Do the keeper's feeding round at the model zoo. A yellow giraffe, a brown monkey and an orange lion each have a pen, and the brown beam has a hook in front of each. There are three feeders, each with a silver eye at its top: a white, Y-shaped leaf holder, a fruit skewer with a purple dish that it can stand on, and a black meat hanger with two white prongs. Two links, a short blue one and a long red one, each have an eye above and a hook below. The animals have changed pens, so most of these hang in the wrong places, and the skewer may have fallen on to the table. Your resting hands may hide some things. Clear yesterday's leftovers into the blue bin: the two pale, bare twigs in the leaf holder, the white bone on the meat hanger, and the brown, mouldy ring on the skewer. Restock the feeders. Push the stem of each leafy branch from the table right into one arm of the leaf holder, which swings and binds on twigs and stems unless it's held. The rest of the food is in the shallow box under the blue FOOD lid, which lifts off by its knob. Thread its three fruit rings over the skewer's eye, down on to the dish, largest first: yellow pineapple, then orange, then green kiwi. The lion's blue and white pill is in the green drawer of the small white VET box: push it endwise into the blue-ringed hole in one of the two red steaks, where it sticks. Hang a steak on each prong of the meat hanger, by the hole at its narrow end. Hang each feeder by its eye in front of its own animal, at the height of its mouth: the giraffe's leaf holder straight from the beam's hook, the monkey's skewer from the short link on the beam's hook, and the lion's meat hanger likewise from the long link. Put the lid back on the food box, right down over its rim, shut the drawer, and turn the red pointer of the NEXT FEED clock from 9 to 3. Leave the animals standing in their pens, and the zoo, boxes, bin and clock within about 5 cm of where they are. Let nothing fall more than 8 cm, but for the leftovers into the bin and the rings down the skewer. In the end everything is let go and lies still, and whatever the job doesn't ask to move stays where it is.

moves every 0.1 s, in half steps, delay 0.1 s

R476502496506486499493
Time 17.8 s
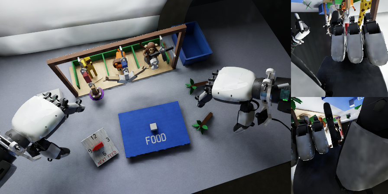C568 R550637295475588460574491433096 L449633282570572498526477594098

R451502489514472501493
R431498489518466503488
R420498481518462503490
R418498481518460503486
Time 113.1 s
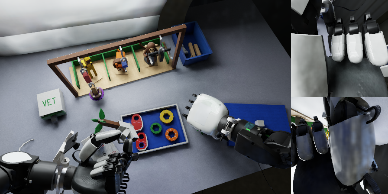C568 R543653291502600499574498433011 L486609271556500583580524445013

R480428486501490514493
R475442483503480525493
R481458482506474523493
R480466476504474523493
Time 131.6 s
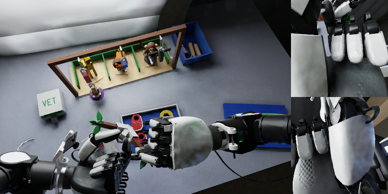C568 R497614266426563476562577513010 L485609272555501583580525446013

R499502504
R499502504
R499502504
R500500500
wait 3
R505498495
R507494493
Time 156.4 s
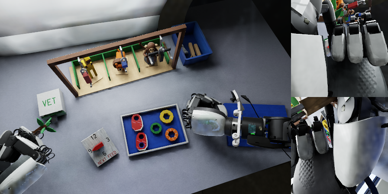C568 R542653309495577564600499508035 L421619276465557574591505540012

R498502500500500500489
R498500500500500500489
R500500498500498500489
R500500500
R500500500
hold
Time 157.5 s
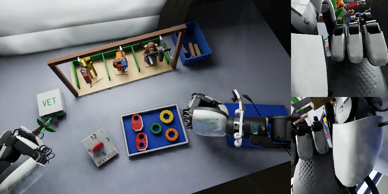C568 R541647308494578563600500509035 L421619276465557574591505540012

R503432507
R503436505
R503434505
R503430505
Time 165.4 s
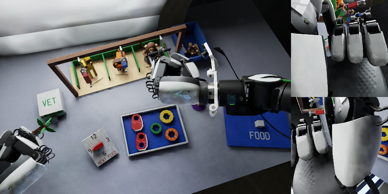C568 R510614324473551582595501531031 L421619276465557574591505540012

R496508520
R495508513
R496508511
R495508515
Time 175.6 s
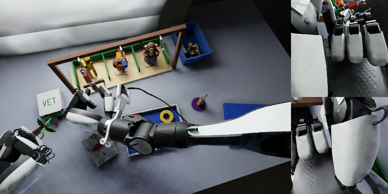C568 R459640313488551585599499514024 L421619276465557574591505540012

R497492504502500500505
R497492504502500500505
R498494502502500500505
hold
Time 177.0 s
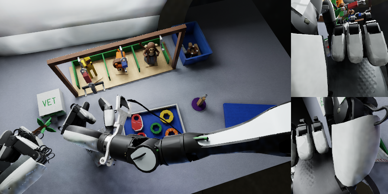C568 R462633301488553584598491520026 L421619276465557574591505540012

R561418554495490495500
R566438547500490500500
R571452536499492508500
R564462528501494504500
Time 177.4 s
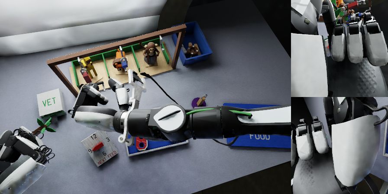C568 R473618309481555582595488530026 L421619276465557574591505540012

R541482518501498504500
R521496510503502507500
R520498504502502511500
R526500501500502512500
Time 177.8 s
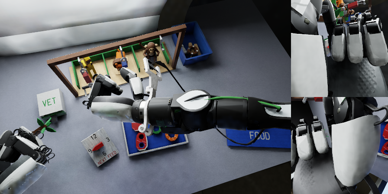C568 R478614312479551583594489531026 L421619276465557574591505540012

R532504504498504510500
R533504510500506508500
R523500508505504507500
R518500503500504508500
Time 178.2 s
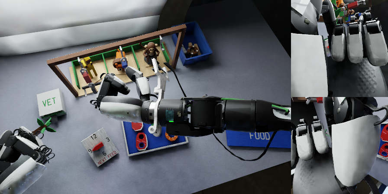C568 R483613314477547585596495529026 L421619276465557574591505540012

R516500503502502509500
R515498505505502507500
R515500507505504507500
R511502504
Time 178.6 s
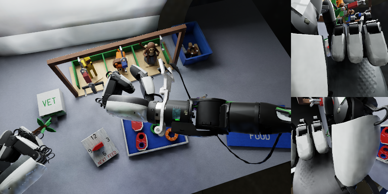C568 R485613315476543587596499527026 L421619276465557574591505540012

R506504501
hold
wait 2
R498508512
R494514523
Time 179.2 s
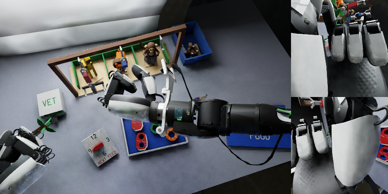C568 R486613315475543587596501527026 L421619276465557574591505540012

R494514529
R495508517
R493508513
R492508511
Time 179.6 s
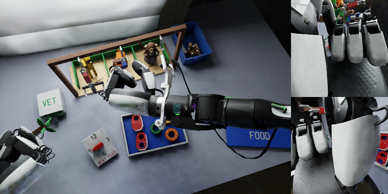C568 R485615319476543587596500526026 L421619276465557574591505540012

R493508513
R495508513
R495508515
R496506511
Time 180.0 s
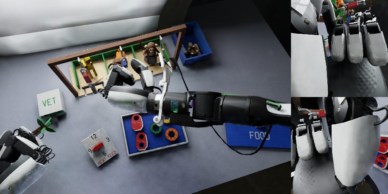C568 R485616321476543587596500527026 L421619276465557574591505540012

R497504507
R495504505
R495504503500498500472
R498502502500500500472
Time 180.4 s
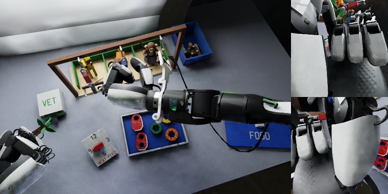C568 R484617323476543587596500527018 L421619276465557574591505540012

R500500500500500500484
R498502500500500500491
R498500500500500500491
R498502500500500500491
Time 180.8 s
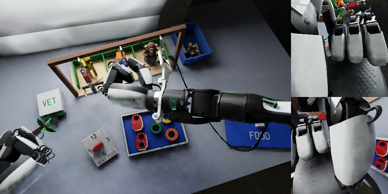C568 R484617323476543587596500527013 L421619276465557574591505540012

hold
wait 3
R500490498
R503480496
R507474487
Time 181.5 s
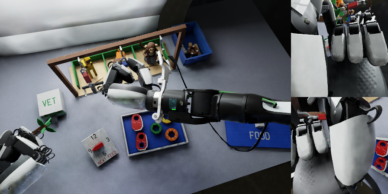C568 R484617323476544587596500526012 L421619276465557574591505540011

R508468477
R520474459
R531482445
R554490463498498500491
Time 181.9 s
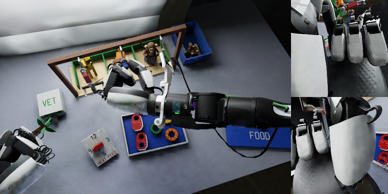C568 R486612318476542588596500527012 L421619276465557574591505540011

R574496487
R587490512504498499491
R591490527504498499491
R584490530
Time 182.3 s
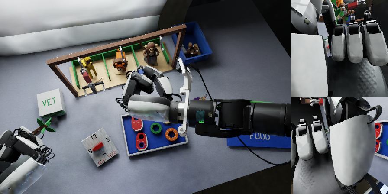C568 R498612314472545585595501531012 L421619276465557574591505540011

R572490530
R560492526
R546494517
R527496521502500498491
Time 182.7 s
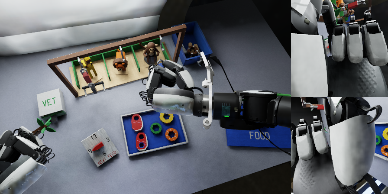C568 R509611318472543586595501530012 L421619276465557574591505540011

R512498525
R505498525
R500496520
R497498516502498502491
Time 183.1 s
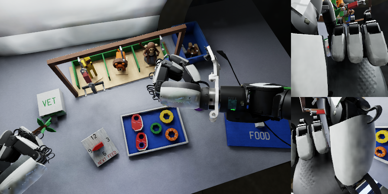C568 R511611322474544586595499530012 L421619276465557574591505540011

R497498516
R499498518
R497498514
R499496508
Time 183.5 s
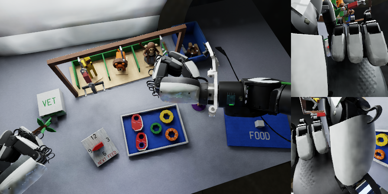C568 R511612325473543586595500530012 L421619276465557574591505540011

R498496502
R498496500
R500496500
R500496500
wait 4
R499500506
R496504511
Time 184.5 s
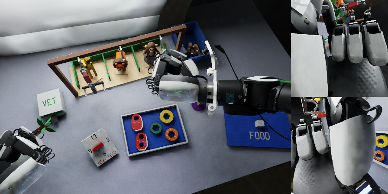C568 R511611325472543586595500531012 L421619276465557574591505540011

R498502512
R496504511
R495506513
R496504511
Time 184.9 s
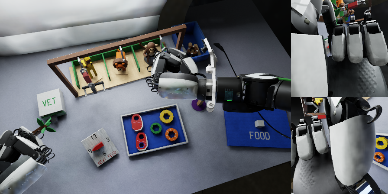C568 R510612328472543586595500531012 L421619276465557574591505540011

R498508510
R496510509
R498510512
R498510512
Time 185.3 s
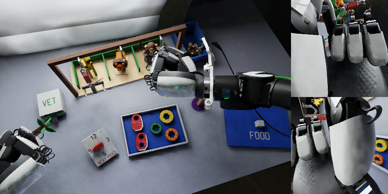C568 R509613329472543586595500531012 L421619276465557574591505540011

R500512512
R500510510
R499510506
R500512502
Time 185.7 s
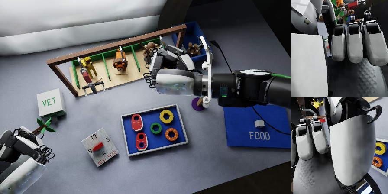C568 R509614331472542586595500531012 L421619276465557574591505540011

R502512502
R502512502
R502510502
R500510500
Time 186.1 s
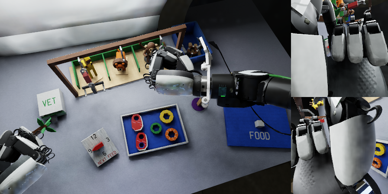C568 R509616331472542586595500531012 L421619276465557574591505540011

R502510500
R502512500
R502512500
R502512500
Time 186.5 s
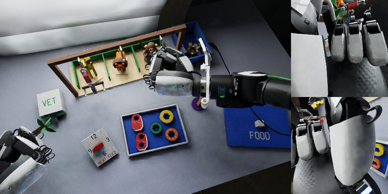C568 R509617331472542586595500531012 L421619276465557574591505540011

R500512500
R500512498
R500510498
R500510498
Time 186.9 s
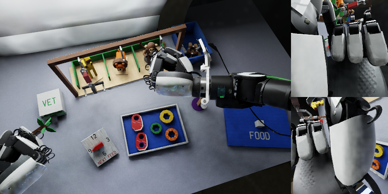C568 R509617331471541586595501531012 L421619276465557574591505540011

R500510498
R500510498
R500510498
R500500500500500500492
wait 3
R500500500500500500523
R500500500500500500524
R500500500500500500516
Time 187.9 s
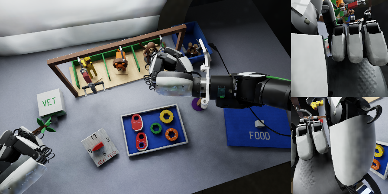C568 R509618331471542586595501531019 L421619276465557574591505540011

R500496502502500500511
R500496502502500500508
R502496500500500500506
R502496500500500500505
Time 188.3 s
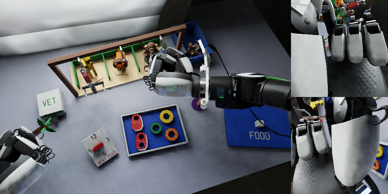C568 R509618331471542586595501531025 L421619276465557574591505540011

R502498502
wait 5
R508498479
R516496458
R517492440496500497500
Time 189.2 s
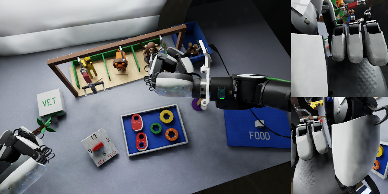C568 R509617330472541587595500531026 L421619276465557574591505540011

R515486432495498495500
R481480450493498493500
R451478470494498489500
R428472482496496489500
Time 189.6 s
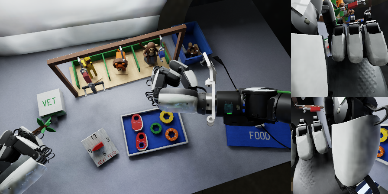C568 R509616320473546585595497531026 L421619276465557574591505540011

R445476488
R442476485502498498500
R435482480497502495500
R425480478497502493500
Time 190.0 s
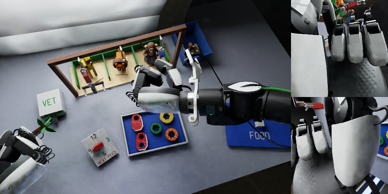C568 R499613318478550584595492530026 L421619276465557574591505540011

R412478469501498496500
R411484467504500499500
R413490465504502499500
R413502463498502498500
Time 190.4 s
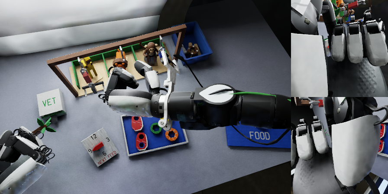C568 R484610314481549585595488528026 L421619276465557574591505540011

R438502470
R467502482
R493500497
R501500504
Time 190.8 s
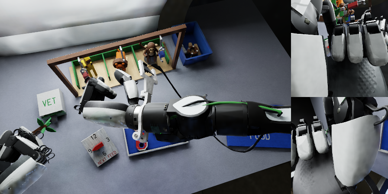C568 R476610309479550584595489530026 L421619276465557574591505540011

R501500504
R501500504
hold
hold
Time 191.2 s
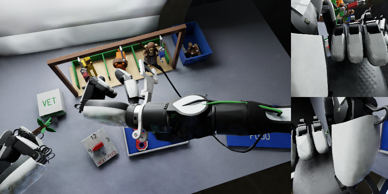C568 R476610310480550584595489529026 L421619276465557574591505540011

hold
hold
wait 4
R488516500500504498500
R474532499501508496500
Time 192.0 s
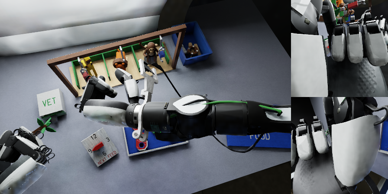C568 R476611310481551584595488528026 L421619276465557574591505540011

R454528494506508503500
R444518485511504508500
R454508483511500506500
R463506481505498507500
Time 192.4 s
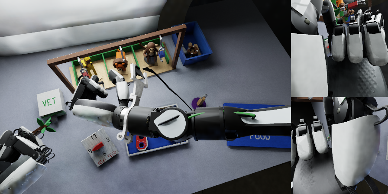C568 R469614310485546587597490522026 L421619276465557574591505540011

R471504482500498510500
R476500487504498509500
R479500490503498507500
R483502491
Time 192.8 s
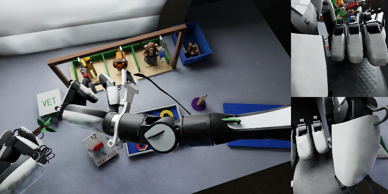C568 R465613309482545588598497522026 L421619276465557574591505540011

R484502489501498504500
R483500491501500506500
R483500491503500505500
R487502492
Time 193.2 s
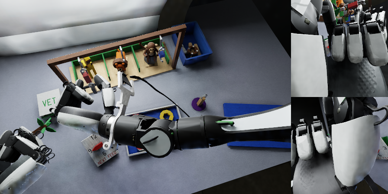C568 R462613308481543588598499522026 L421619276465557574591505540011

R493504493
R499504496
R500504498
R500504498
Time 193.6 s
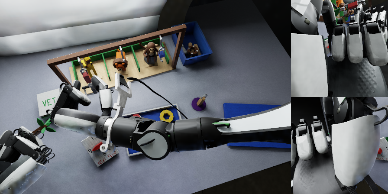C568 R461613307480543588598500522026 L421619276465557574591505540011

hold
hold
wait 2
R496508511
R494514523
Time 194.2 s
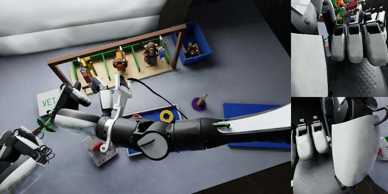C568 R461613307480543588598501522026 L421619276465557574591505540011

R495516528
R496514524
R495512517
R495508513
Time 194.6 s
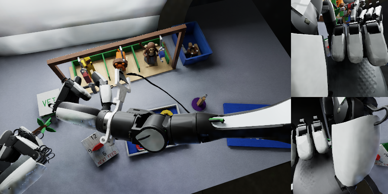C568 R460616312480543588598500522026 L421619276465557574591505540011

R495508513
R495508513
R498506510
R499506506
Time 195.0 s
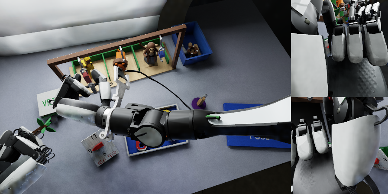C568 R459617314480543588598500522026 L421619276465557574591505540011

R497506506
R497504504500498500472
R500502502500498500472
R500500500500500500484
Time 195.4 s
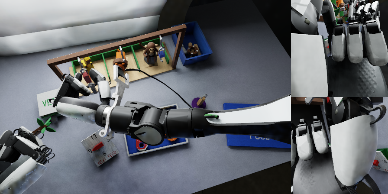C568 R459618315479543588597501523013 L421619276465557574591505540011

R502500500500500500491
R500500500500500500491
R500500500500500500491
hold
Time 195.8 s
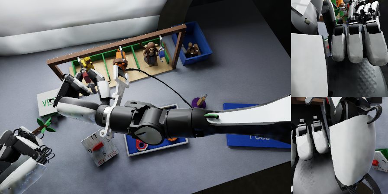C568 R459618315479542588597501523013 L421619276465557574591505540011

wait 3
R500490498
R503480496
R505474487
R506468477
R514474458
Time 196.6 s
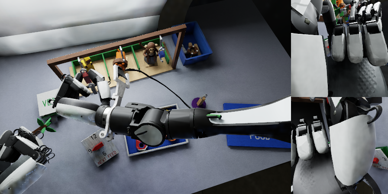C568 R459615313480543588597499522013 L421619276465557574591505540011

R519482442
R528478456495496495491
R535470478492492486491
R549464511492492488491
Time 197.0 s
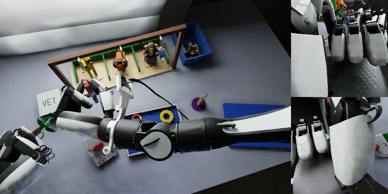C568 R463612305480545587597496525013 L421619276465557574591505540011

R559462533493492493491
R568480537496494497491
R573492536495498495491
R547494523
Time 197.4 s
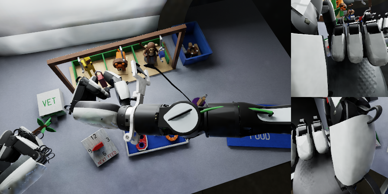C568 R473608308477551583595492530013 L421619276465557574591505540011

R522494510
R504494501
R497496495
R496496497
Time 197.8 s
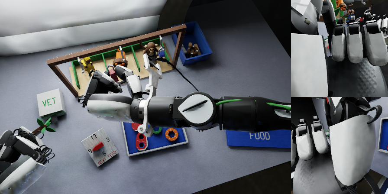C568 R478608311479551583595491530013 L421619276465557574591505540011

R498498498
hold
hold
hold
